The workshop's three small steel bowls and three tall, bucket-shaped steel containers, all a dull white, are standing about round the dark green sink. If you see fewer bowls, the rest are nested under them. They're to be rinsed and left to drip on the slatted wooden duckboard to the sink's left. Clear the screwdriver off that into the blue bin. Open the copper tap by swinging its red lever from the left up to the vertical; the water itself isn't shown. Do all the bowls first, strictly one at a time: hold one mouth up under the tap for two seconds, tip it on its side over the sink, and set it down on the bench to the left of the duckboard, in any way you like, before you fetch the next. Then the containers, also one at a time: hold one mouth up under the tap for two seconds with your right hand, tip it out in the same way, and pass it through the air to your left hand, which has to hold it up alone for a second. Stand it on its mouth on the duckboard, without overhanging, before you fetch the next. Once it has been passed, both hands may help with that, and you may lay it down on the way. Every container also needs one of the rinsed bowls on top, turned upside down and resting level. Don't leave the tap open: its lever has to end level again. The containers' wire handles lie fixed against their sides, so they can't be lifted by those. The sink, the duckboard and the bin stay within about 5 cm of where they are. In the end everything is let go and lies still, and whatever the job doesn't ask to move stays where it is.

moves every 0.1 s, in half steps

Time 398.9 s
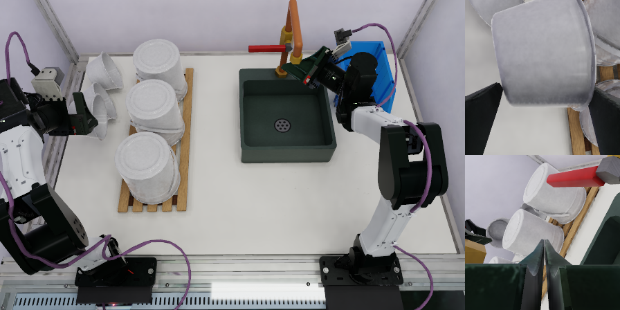C561 R531674413428497569540579546000 L399688385521562575598488483078

R508510437524496495500 L520440539516528554490
R508510437523498494500 L520440544518526553490
R508508437523498494500 L521444545518526553490
R506506436523498494500 L520450548515526552490
R506502436523498494500 L519454551515524552490
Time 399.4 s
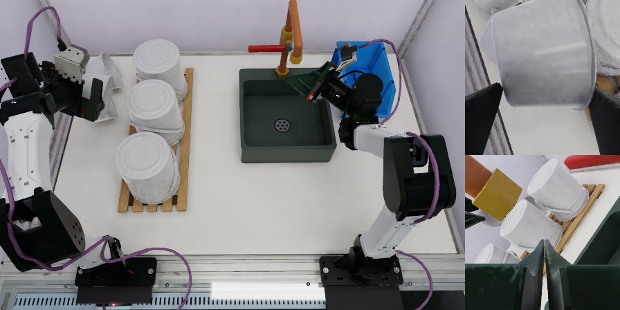C561 R532673403427488567542570558000 L406677394521558578591518462078

R504498437522500494500 L519458555514524553490
R502496437522500494500 L519460555514524553490
R501490440519500493500 L520458557515524552490
R497490442519500493500 L521458559515524552490
R496488444516500492500 L522460558515524552490
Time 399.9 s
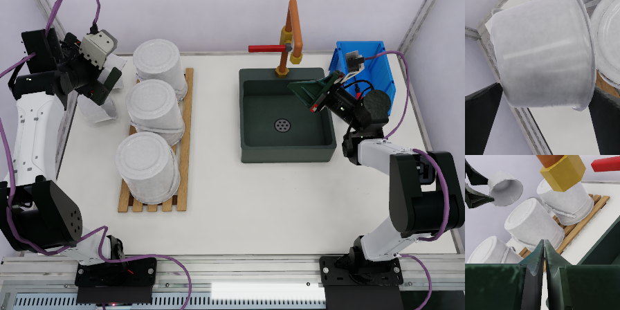C561 R532668394427481565544559567000 L413670403522557579575541449078

R496490444516500492500 L522460558516524554490
R494490448514500491500 L524464557516524554490
R489492448512500492500 L524466557516524554490
R487496449510498493500 L524468557518526553490
R486502451508498494500 L527470558518526553490
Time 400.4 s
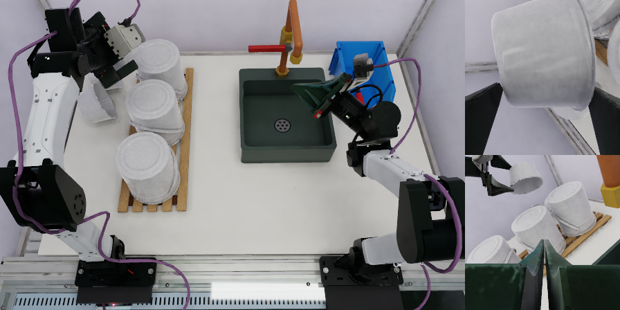C561 R532658384426472561547544576000 L421664414523557579549564440077

R488510455506498493500 L529476557518526553490
R488510455506498493500 L532476560518526553490
R488512455506498493500 L535482561518526553490
R490514454506498493500 L537484562520526553490
R491522456503500492500 L535494561518526549490
